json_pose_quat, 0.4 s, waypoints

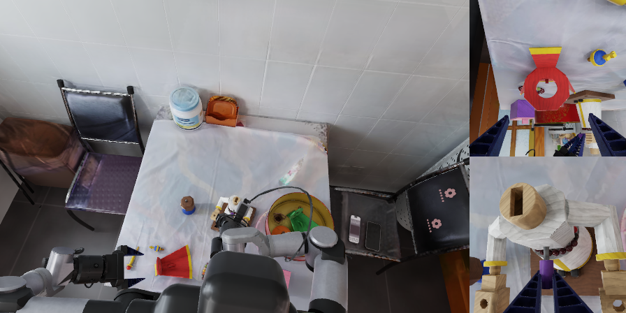R 386 26 143, 66 7 -75, -25 -92 -31, 13. L 170 336 106, 22 -67 -71, 95 31 0, 84. Camera 28 0 1264, 49 3 -87, 11 -99 2
{"right": {"position": [0.386, 0.026, 0.143], "rotation": [0.104, -0.919, 0.175, -0.339], "gripper": 0.013}, "left": {"position": [0.170, 0.336, 0.106], "rotation": [0.309, 0.545, 0.746, -0.224], "gripper": 0.084}}

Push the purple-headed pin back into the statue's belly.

{"right": {"position": [0.396, 0.024, 0.143], "rotation": [0.104, -0.919, 0.175, -0.338], "gripper": 0.000}, "left": {"position": [0.170, 0.337, 0.105], "gripper": 0.086}}
